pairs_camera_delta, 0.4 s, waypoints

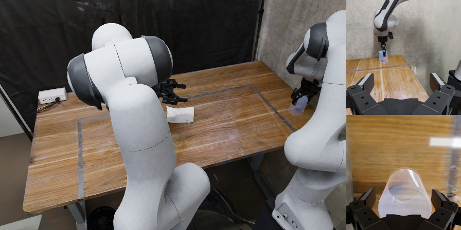R 678 -68 1328, 1 75 66, -95 21 -23, 85. L 52 -93 1045, 98 9 16, 6 67 -74, 85. Camera 912, 0 -74 -67

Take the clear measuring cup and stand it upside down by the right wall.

R: position x=-3 y=-31 z=-29 rotation rx=+0.4 ry=-0.2 rz=+0.3 | L: position x=+0 y=+0 z=+0 grip=+1
